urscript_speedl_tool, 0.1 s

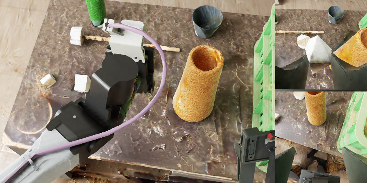R 189 500 152, -13 50 85, 99 0 16, 87. L -7 592 362, 30 29 91, 95 -13 -28, 38. Camera 868, -3 90 44, 100 3 0

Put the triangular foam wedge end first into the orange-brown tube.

speedl(in_tool([0.000, 0.000, 0.000, 0.00, 0.00, 0.00]), a=5) # right
rq_move(0) # right
speedl(in_tool([0.090, 0.119, 0.001, -0.37, 0.40, 0.39]), a=5) # left
rq_move(255) # left
